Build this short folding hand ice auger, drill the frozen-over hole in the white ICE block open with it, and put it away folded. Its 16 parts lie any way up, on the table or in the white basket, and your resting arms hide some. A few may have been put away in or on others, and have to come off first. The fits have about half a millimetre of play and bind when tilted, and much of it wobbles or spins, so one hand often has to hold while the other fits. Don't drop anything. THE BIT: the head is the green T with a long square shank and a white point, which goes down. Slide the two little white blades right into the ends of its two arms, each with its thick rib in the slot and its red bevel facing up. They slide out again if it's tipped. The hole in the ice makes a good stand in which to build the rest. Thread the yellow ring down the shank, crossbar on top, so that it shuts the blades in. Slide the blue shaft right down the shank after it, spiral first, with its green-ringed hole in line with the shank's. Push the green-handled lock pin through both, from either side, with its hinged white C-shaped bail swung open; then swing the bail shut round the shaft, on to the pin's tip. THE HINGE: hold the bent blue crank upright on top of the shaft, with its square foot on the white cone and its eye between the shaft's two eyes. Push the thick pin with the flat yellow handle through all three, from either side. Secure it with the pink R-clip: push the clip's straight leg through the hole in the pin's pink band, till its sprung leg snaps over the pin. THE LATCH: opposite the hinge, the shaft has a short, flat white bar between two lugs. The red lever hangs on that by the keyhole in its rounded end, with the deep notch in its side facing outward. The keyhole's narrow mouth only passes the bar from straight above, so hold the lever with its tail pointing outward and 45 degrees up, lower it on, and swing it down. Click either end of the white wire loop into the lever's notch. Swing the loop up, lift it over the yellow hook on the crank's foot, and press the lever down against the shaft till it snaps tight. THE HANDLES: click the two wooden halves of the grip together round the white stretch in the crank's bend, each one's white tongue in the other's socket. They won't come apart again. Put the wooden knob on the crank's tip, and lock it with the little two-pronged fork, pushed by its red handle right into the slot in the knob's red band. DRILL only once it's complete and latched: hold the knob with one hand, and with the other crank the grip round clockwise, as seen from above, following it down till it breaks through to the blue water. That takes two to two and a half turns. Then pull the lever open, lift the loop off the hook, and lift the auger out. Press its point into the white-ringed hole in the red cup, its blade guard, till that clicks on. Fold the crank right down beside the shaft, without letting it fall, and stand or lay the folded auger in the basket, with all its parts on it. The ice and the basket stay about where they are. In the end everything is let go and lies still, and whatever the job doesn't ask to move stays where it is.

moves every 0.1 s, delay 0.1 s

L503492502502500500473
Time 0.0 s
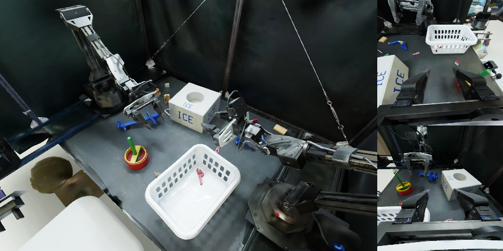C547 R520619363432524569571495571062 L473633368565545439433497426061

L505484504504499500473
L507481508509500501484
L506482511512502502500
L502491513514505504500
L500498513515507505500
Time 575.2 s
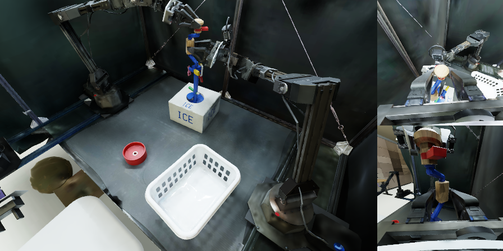C547 R502580426408479532532500595035 L513559418594530482482496402034

R519500506 L501501503
R519499504 L501500504
R520499500 L501501504
R521499497 L502501504
R521499493 L502501504
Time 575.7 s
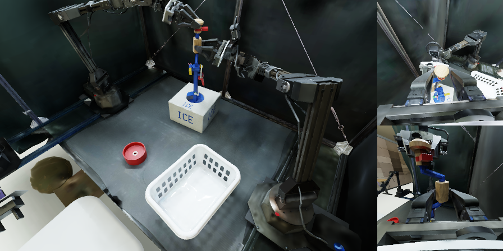C547 R509580428408479532532500595035 L513559418594530481482496402034

R521499489 L501501504
R517499487 L501501503
R513499486 L502501503
R509498487 L501501502
R506499490 L501501502
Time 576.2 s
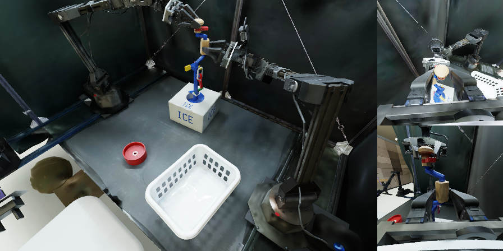C547 R516580425408479533533500594035 L513559418594529481482496402034

R504498490 L501501502
R503499489 L501501502
R502499488 L501501502
R502498488
R501499488
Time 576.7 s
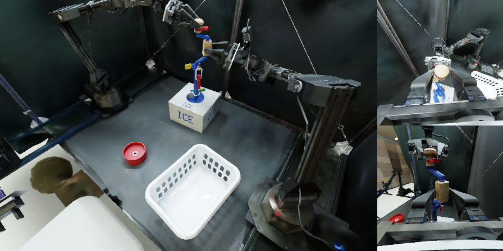C547 R518580422408479533534500594035 L513559418594529481482496402034

R500498490
R500498493
R499498494
R499498494
R499499495
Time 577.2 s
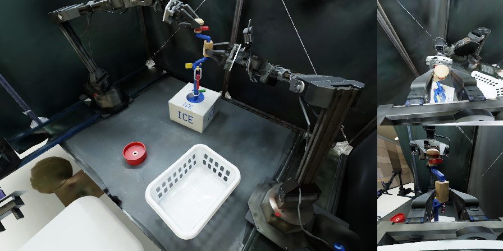C547 R519580421408479533534500594035 L513559418594529482482496402034

R499498495
R498498496
R498498497
R498499498
R498499498
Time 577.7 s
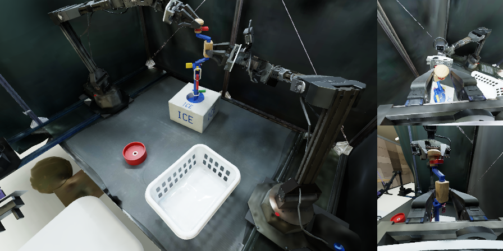C547 R519580420408479533534500594035 L513560418594530481482496402034

R498499499
R498499499
R498499499
hold
hold
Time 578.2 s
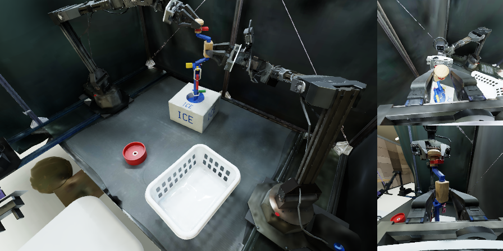C547 R519580420408479533534500594035 L513560418594530481482496402034

hold
hold
hold
hold
hold
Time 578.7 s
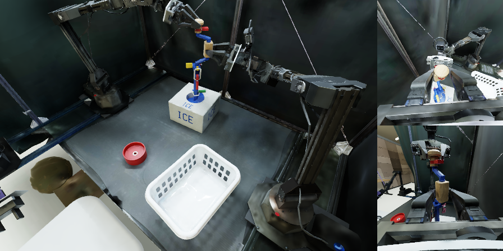C547 R519580420408479533534500594035 L513560418594530481482496402034

hold
hold
hold
hold
hold
hold
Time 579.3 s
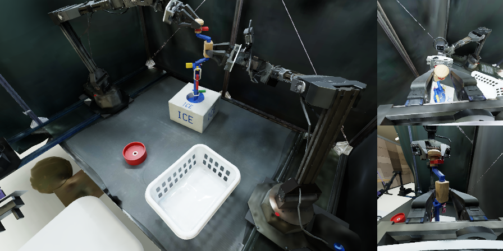C547 R519580420408479533534500594035 L513560418594530481482496402034

hold
hold
hold
hold
hold
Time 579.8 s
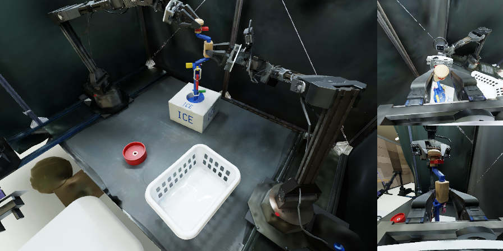C547 R519580420408479533534500594035 L513560418594530481482496402034

hold
hold
hold
hold
hold
hold
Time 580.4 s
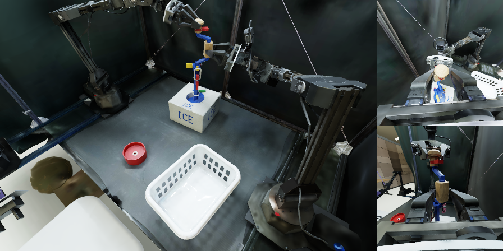C547 R519580420408479533534500594035 L513560418594530481482496402034

hold
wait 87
R500500500500500500520 L500499499500500500520
R500499499500500500520 L500500500500500500520
R500500500500500500516 L500500500500500500517
hold
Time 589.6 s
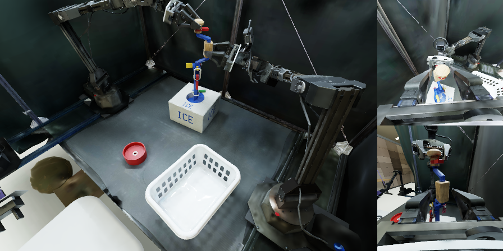C547 R519580419408479533533500594052 L513560418594530482482496402052

hold
hold
hold
hold
hold
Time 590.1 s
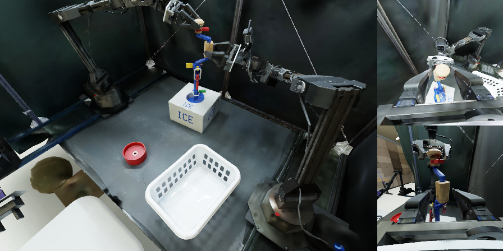C547 R519580419408479533533500594053 L513560419594530482482496402053

hold
hold
hold
hold
hold
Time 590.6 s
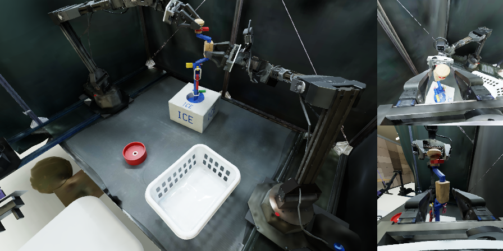C547 R519580419408479533533500594053 L513560419594530482482496402053

hold
hold
hold
hold
hold
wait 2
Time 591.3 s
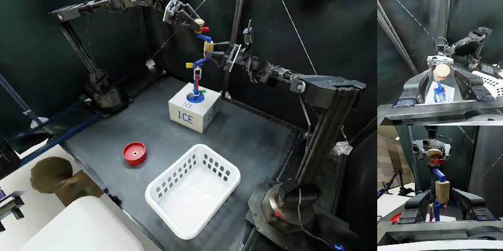C547 R519580419408479533533500594053 L513560419594530482482496402053

hold
hold
hold
hold
hold
hold
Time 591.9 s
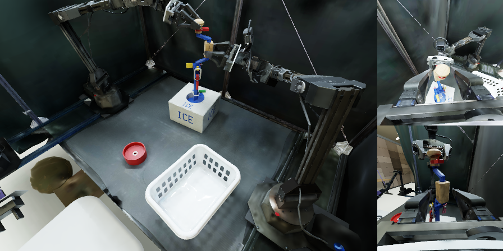C547 R519580419408479533533500594053 L513560419594530482482496402053

hold
hold
hold
hold
hold
